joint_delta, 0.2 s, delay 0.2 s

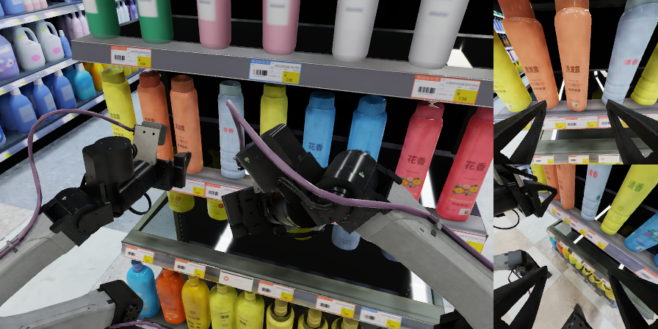R joints 78 57 85 -72 30 21, 126 -28 379, 61 52 -60, 68 -73 6, 85. L joints -24 27 46 -23 -23 -1, 234 200 375, 100 -1 -8, -1 -100 -2, 84. Camera -325 -160 765, 80 26 -55, 31 -95 0

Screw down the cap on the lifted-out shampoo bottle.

done
